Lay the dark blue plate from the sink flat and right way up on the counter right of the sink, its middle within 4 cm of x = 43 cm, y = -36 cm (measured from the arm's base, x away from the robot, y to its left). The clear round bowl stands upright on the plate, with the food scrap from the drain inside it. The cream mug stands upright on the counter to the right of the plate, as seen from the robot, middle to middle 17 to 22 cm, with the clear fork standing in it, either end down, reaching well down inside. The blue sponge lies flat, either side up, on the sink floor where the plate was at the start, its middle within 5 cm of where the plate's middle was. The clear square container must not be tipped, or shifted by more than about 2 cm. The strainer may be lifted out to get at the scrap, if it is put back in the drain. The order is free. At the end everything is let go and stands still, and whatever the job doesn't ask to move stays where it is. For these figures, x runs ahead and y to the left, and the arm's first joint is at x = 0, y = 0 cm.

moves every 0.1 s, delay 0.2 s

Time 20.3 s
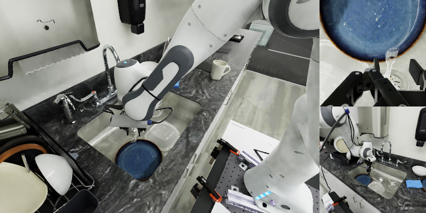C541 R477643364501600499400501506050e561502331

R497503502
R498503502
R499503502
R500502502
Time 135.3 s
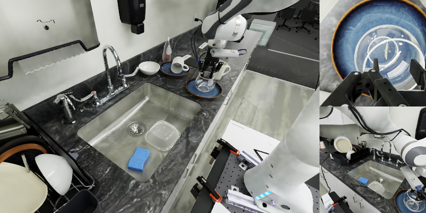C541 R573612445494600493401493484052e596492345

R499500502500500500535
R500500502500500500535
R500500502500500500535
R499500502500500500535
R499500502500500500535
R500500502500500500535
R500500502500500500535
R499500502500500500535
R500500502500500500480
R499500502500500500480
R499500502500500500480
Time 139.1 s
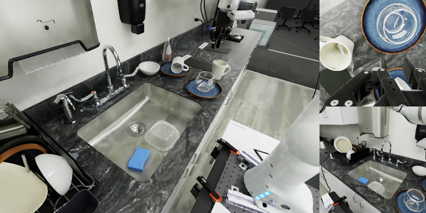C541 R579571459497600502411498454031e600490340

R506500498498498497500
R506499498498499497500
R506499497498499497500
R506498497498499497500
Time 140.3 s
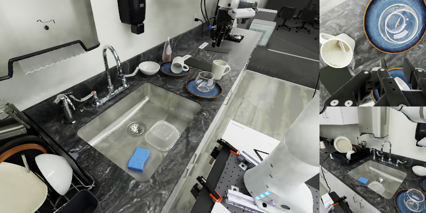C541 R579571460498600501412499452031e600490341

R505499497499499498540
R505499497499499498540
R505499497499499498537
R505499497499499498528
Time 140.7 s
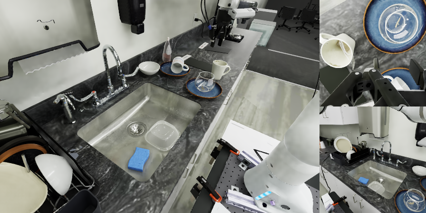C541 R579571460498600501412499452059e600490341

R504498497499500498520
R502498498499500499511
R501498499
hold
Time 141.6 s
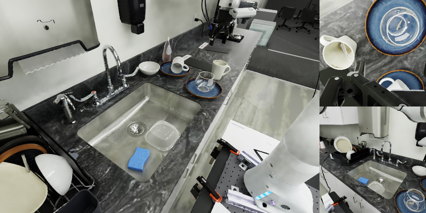C541 R581571459499600500412499452087e600490341

hold
hold
hold
hold
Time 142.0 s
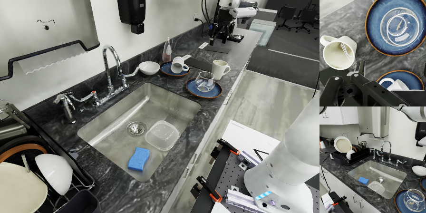C541 R581570459500600500412500452087e600490341

hold
hold
hold
hold
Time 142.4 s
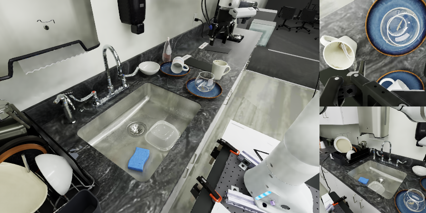C541 R581571459500600500412500452087e600490341

hold
hold
hold
hold
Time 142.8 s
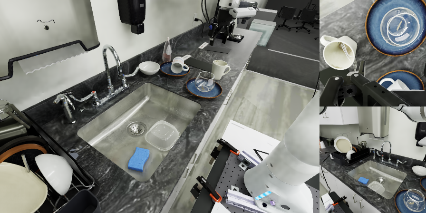C541 R581571459500600500412500452087e600490341

done
